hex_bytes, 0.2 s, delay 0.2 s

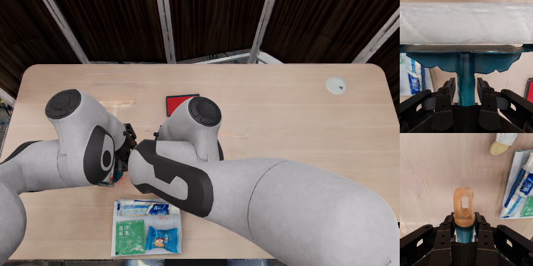R -128 763 229, -42 91 0, 0 0 -100, 27. L -187 758 229, 18 98 0, 0 0 100, 34. Camera 901, 0 93 37, 100 0 0

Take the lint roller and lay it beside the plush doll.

7FD7F97FD800800800FEF8057FF74C800800800450
